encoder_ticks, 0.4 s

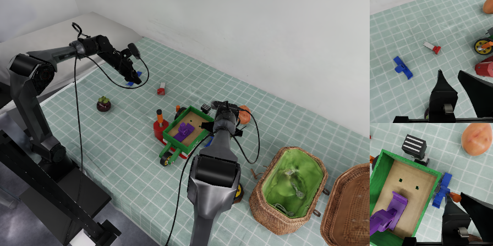R joints 23 115 -85 4 42 -3, 435 -109 80, 32 19 -93, 40 -91 -4, 28. L joints 11 101 -76 -26 48 51, 429 307 142, 43 -23 -87, -45 -89 2, 39. Camera -67 -331 826, 49 38 -79, 61 -79 -1
2305,3351,1084,2094,2529,2011,28,2168,3196,1181,1753,2599,2624,39

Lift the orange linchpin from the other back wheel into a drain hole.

2302,3309,1082,2093,2574,2011,28,2234,3330,1109,1948,2441,2217,40
